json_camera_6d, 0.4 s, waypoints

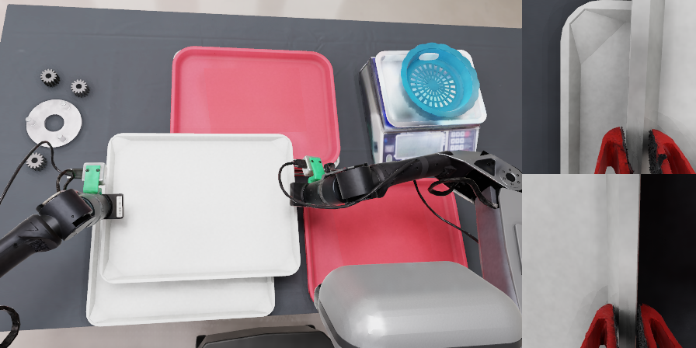R 84 65 912, -39 17 90, 92 7 39, 8. L -349 69 854, -13 0 99, 99 -1 13, 10. Camera 1010, 13 -27 -95
{"right": {"position": [0.084, 0.065, 0.912], "rotation": [0.002, -0.983, 0.182, 0.919, 0.074, 0.387], "gripper": 0.008}, "left": {"position": [-0.349, 0.069, 0.854], "rotation": [-0.013, -1.000, -0.005, 0.991, -0.014, 0.134], "gripper": 0.010}}

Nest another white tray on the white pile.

{"right": {"position": [0.045, 0.143, 0.901], "rotation": [0.001, -0.983, 0.183, 0.919, 0.073, 0.387], "gripper": 0.000}, "left": {"position": [-0.389, 0.147, 0.842], "rotation": [-0.012, -1.000, -0.003, 0.990, -0.013, 0.140], "gripper": 0.000}}
